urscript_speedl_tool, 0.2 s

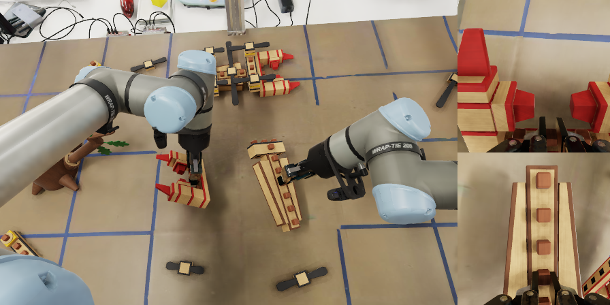R 89 678 231, -56 82 -4, -78 -55 -29, 14. L -141 707 249, -16 86 -48, -21 45 87, 13. Camera 786, -6 91 41, 100 7 0

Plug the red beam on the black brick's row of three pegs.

speedl(in_tool([-0.069, 0.069, 0.100, 0.57, 0.47, -1.10]), a=5) # right
rq_move(255) # right
speedl(in_tool([0.024, 0.130, 0.027, -0.61, -0.86, 1.02]), a=5) # left
rq_move(254) # left
